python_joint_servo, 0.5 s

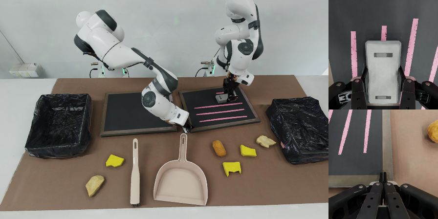R joints -2 46 44 -94 8 146 -77, 568 100 31, -9 61 -79, 99 15 0, 0. L joints 17 -22 -36 -157 -17 137 -99, 366 332 34, -2 2 -100, 99 17 -1, 48. Camera 1092 -55 889, -60 1 -80, 2 100 0
right.servo_j([-0.032, 0.800, 0.761, -1.639, 0.145, 2.545, -1.341])
right.gripper.move(0.000)
left.servo_j([0.304, -0.390, -0.631, -2.743, -0.304, 2.390, -1.735])
left.gripper.move(0.048)

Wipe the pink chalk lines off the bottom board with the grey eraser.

right.servo_j([-0.027, 0.808, 0.754, -1.636, 0.140, 2.547, -1.343])
left.servo_j([0.366, -0.358, -0.514, -2.745, -0.297, 2.429, -1.553])
left.gripper.move(0.009)
